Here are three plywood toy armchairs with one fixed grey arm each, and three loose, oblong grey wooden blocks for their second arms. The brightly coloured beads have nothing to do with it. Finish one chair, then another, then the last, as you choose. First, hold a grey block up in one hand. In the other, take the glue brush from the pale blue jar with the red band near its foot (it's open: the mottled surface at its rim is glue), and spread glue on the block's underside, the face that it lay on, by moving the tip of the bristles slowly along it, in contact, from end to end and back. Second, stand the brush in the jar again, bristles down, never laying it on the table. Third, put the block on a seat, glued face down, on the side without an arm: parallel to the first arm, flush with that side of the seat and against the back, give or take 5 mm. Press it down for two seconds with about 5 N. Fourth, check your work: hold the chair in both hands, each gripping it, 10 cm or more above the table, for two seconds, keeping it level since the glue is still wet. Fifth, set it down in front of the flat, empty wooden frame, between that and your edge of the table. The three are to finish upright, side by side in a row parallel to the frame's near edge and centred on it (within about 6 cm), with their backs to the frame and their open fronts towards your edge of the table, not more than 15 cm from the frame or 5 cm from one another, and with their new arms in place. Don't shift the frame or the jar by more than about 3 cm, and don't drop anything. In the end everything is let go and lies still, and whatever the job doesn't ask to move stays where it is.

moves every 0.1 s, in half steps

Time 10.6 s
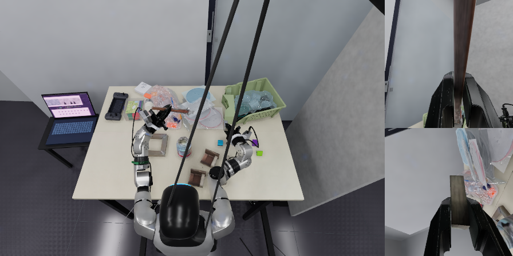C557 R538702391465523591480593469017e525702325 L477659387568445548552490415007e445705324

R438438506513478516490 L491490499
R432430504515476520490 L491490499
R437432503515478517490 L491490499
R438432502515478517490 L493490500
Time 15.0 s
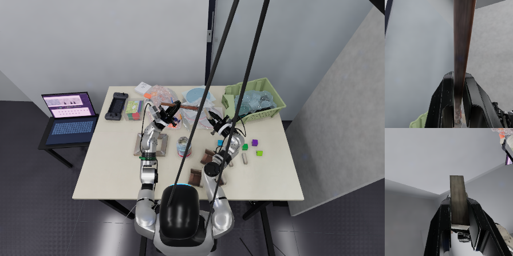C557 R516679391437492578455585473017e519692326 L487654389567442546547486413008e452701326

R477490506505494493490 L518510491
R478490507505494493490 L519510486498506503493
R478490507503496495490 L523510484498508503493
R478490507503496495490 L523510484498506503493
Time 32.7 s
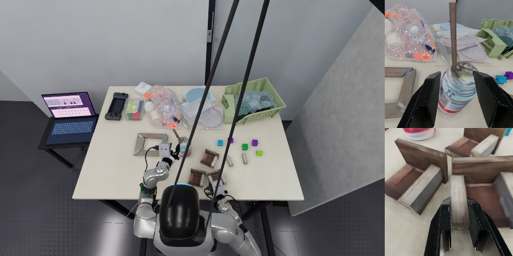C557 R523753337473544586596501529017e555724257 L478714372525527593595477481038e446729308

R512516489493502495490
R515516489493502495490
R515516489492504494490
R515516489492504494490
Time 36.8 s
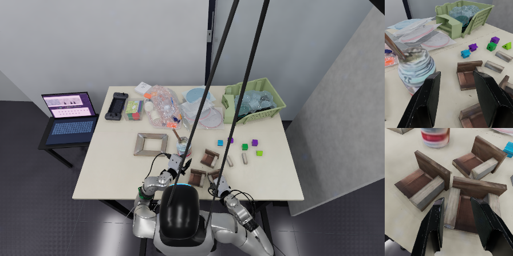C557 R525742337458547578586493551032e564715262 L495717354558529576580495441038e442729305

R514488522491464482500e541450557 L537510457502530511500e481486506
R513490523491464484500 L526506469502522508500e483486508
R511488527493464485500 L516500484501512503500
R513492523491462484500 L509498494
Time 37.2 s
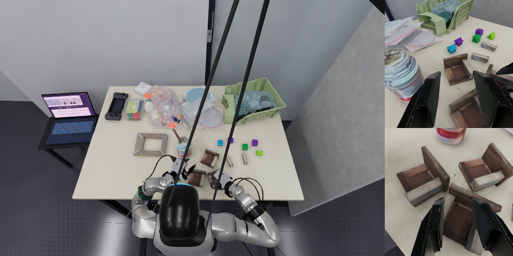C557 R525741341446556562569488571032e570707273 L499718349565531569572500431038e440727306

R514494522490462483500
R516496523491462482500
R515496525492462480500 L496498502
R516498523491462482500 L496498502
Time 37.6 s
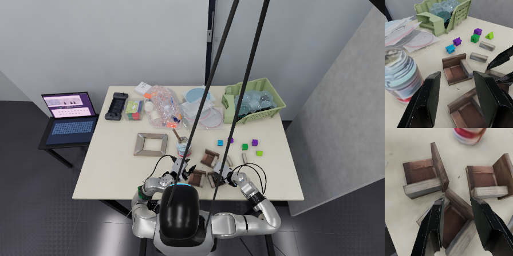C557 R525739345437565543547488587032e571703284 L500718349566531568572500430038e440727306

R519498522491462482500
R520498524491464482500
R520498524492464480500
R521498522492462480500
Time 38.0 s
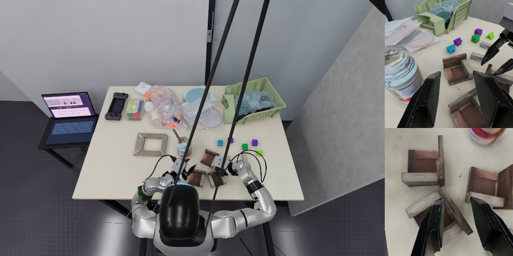C557 R526738349436574522522490597032e568702295 L499718349566531569572500431038e439727306

R524498519492462480500
R525496517491462482500 Le490494500
R527496511492462483500 Le489492502
R527498504492462483500
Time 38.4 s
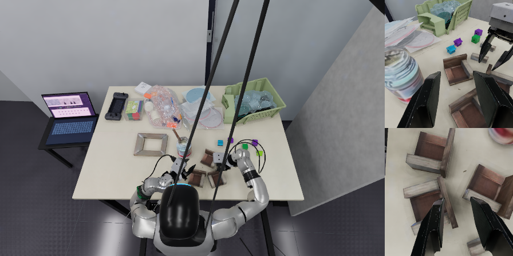C557 R528738351440580504498494600032e564701304 L499717349566531569572500431038e438726306

R524498497494466484500 L504502498
R522498493497470486500e488478521
R516496494500476490500e493476514
R510494492498482496500
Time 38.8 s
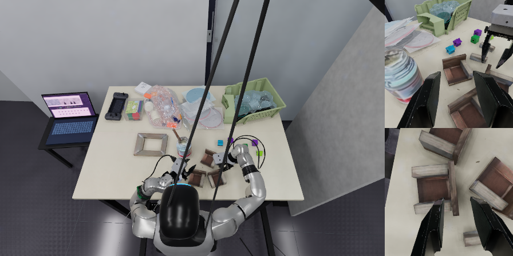C557 R532740349452587488477500597032e561698308 L499717349566531568572500430038e438726306

R505496493498486499500
R500492500502490501500
R497488505503496502500
R497488508
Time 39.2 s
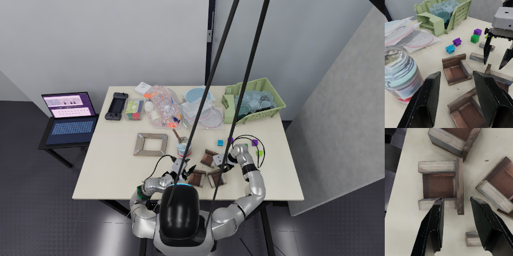C557 R532740348454587484471503596032e561697309 L499718349566531568572500430038e438726306

R496486509504502505500
R496486509505502506500
R496486509505500506500
R496486509505500506500
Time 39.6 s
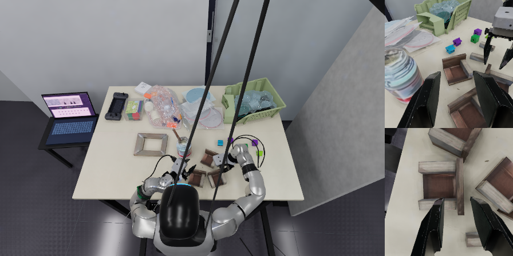C557 R532740348454587483471503596032e561697309 L499718349566531568572500430038e438726306

R496488509504502505500
R494486508504502505500
R494486508505502503500
R494486508507500505500
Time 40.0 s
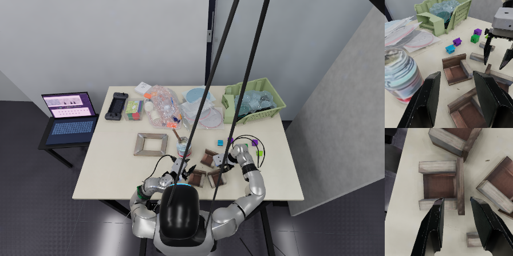C557 R532741348454587483471504596032e561697309 L499718349566531568572500430038e438726306

R496486509507500505500
R498486511507502505500
R498486511505502503500
R497490512505504506500
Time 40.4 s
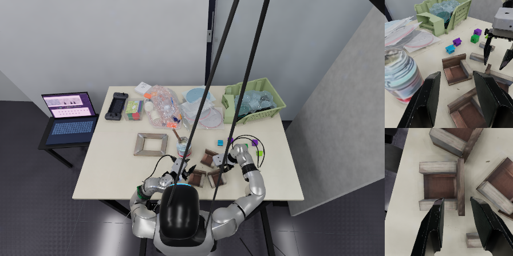C557 R532741348454587483471504596032e561697310 L499718349566531568572500430038e438726306

R494496515507504507500
R490510518509504508500
R489520517509502508500
R491526513508502506500e495502504
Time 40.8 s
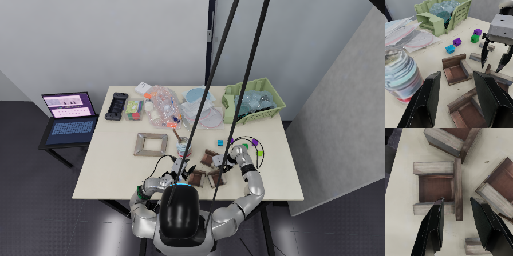C557 R531744349452586484471502596032e560699310 L499718349566531568572500430038e438726306

R492528512507502505500e497500505
R492520509504504505500
R490512510504504505500
R490500510505502506495
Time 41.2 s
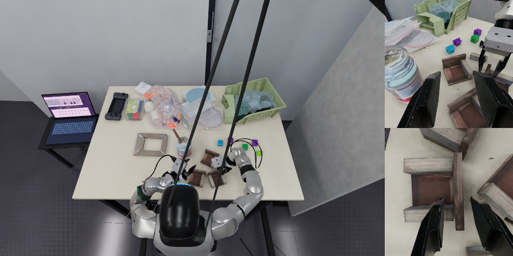C557 R530749349452587485471501596031e559699311 L499718349566531568572500430038e438726306

R494494508504502505495
R496492509505502503494
R496490509505502503494
R496490509505502503494
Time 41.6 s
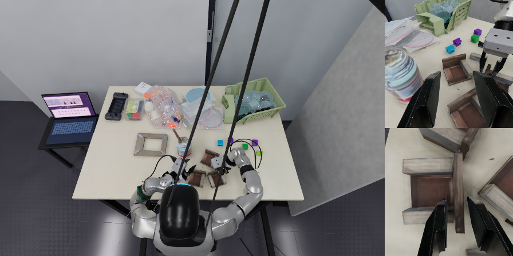C557 R530750349452587485471501596024e559700311 L499718349566531568572500430038e438726306

R496490509505502503494
R499490509505502503494
R499490509505502503494
R499490509505502503494
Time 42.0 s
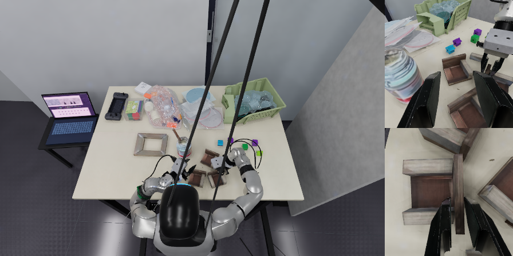C557 R530750349452587485471501596015e559700311 L499718349566531568572500430038e438726306

R499490509505502503494
R500490510505502503495
R500490510505504503495
R500490510505504503495
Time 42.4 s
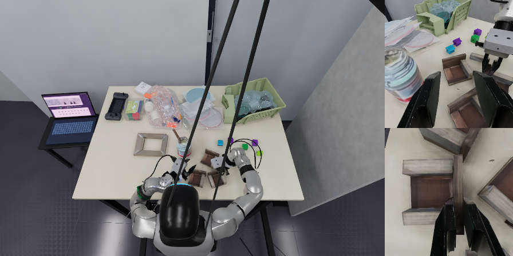C557 R530750349452587485471501596009e559700311 L499718349566531568572500430038e438726306

R500490510505504503495
R499490509505502503495
R499490509505502503507
R500480510505504503500
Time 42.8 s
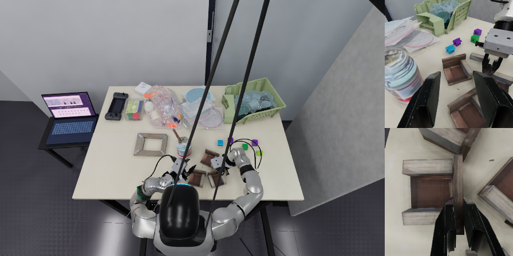C557 R530749349452587485471501596009e559699310 L499718349566531568572500430038e438726306

R500470510505504503500
R506448516504510505500
R507428522505516506500
R507422532505528506500
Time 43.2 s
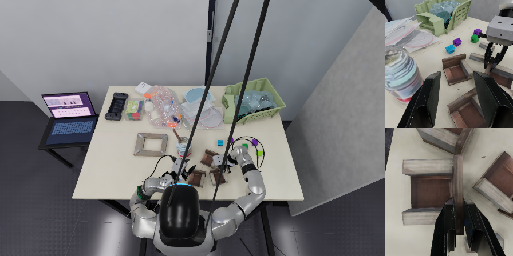C557 R532743350452587488478501597009e561696310 L499718349566531568572500430038e438726306

R501426537504536508500e507456497
R482442548504542508500e495464507
R469460552503546507500
R454474553501548506500
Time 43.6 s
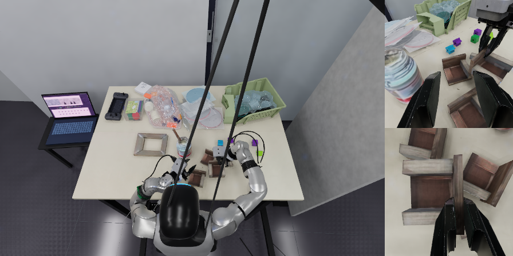C557 R530735357451587500502501600009e560690311 L499718349566531568572500430038e438726306

R443474558503548507500
R442474557503548507500
R446472555504548505500
R451460547504548505500 Le492494502
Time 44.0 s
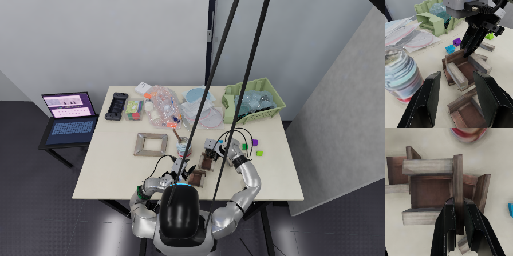C557 R521734365453587513529501596009e555689316 L499718349566531568572500430038e438726306

R454450539505548506500 Le492492502
R459442528504546508500
R462442520504540508500
R471448514504530508500
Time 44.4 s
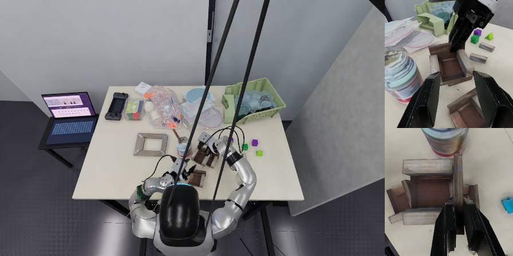C557 R516728369458587525553501585009e550687319 L500718349566531568572500430038e437725307

R476452510504524508500
R479454510505520506500
R477456509505518506500
R480460508505514506500
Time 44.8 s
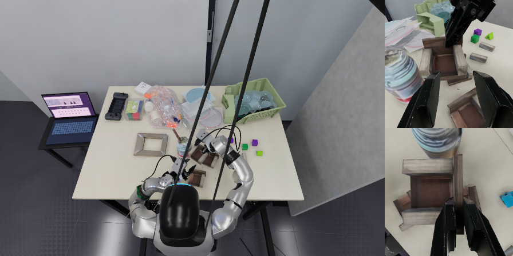C557 R513724369463588530563500578009e548686320 L499718349566531568572500430038e437725307

R482462509506514509500
R484466509506508509500
R484466509506508509500
R484466509505510506500
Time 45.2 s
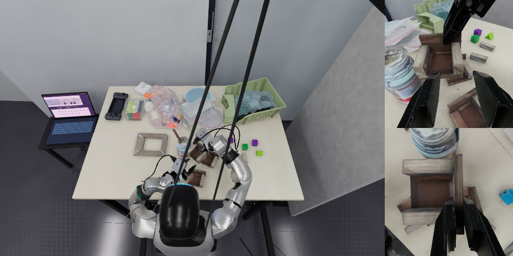C557 R512722369464588532568500574009e547685321 L499718349566531568572500430038e437725307

R483466508504510508500
R487470505506506509500
R490476508506502509500e502488497
R488478507507500507500e502488497
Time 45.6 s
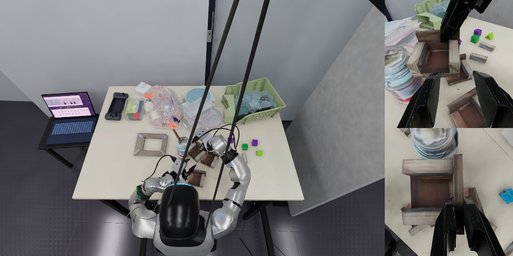C557 R511720369465587534570501572009e545685321 L499718349566531568572500430038e437725307

R493482507505500506500
R491482506505500506500
R493480507505500506500
R492478509505500506500
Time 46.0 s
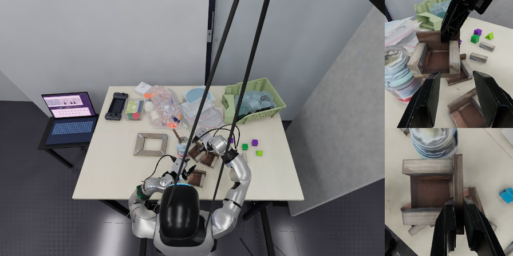C557 R512721369465588534570500571009e546684321 L499718349566531568572500430038e437725307

R492478509505500506500
R492480509505500506500
R490480508507500507500
R488480507507498507500
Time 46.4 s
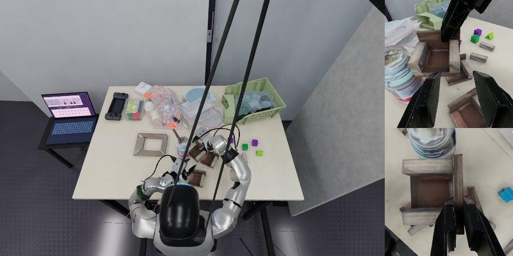C557 R512720369466588534570500571009e546684321 L499718349566531568572500430038e437725307

R488480507506498509500
R491482506504500508500
R493482507505500506500
R493482507505500506500
R493482507505500506500
R493482507505500506500 L506502509
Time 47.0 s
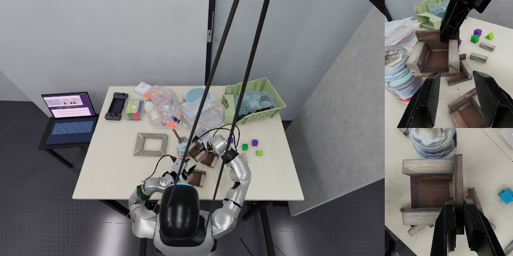C557 R511720369465587534570500571009e546684321 L499718349566531568572500430038e437725307

R493482507505500506500 L510506517
R493482507505500506500 L519512530
R493482507505500506500 L523514533
R494484505504500505500 L520512531501500498500
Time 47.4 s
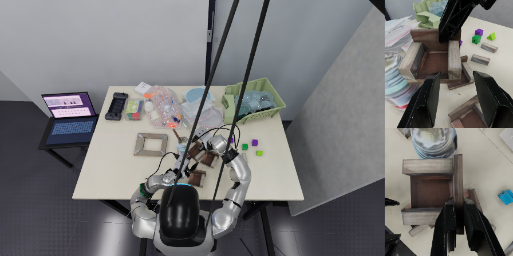C557 R511719370464587535570500571009e546684321 L503720353566531568572499430038e439725308

R495488504 L516510526
R496492502 L514506522
R496494499 L514504519
R496496499 L514502515
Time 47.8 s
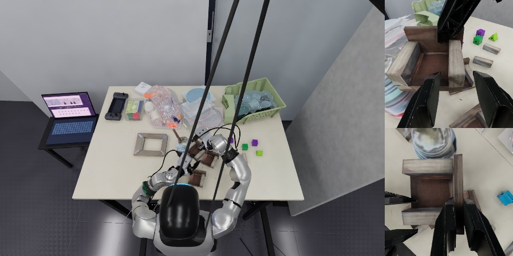C557 R511718370464586536570500571009e546683321 L505722357566531568572499430038e441725309

R496496499 L513502513
R497496501 L511502512
R497496501 L511500512
R496498499 L508500510
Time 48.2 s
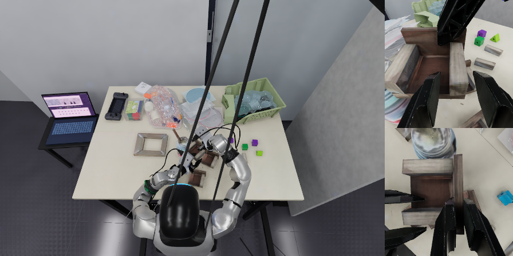C557 R511718370464586536571500571009e546683321 L507722359566531568572499431038e442725310

R496496499 L505500506501500498495
R496496499 L503500502501500498495
R494496498 L503500499500500500494
R496496499 L501500498500500500494
